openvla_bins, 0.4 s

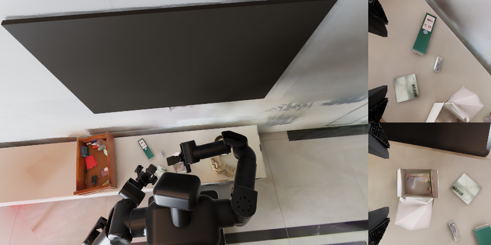R 4 289 1292, -8 42 90, -27 -88 39, 82. L -245 334 1266, 3 -11 99, 81 59 4, 82. Camera 1456, -1 -40 -92

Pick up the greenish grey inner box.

128 128 128 128 128 128 254 133 133 148 100 125 177 255
